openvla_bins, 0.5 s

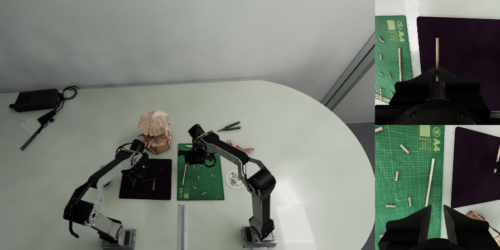R 4 180 995, -42 52 75, -91 -21 -36, 20. L -155 249 978, 41 52 75, -91 23 33, 3. Camera 1015, -2 -56 -83

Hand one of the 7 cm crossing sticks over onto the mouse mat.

142 99 168 129 168 97 57 84 147 146 130 70 168 0
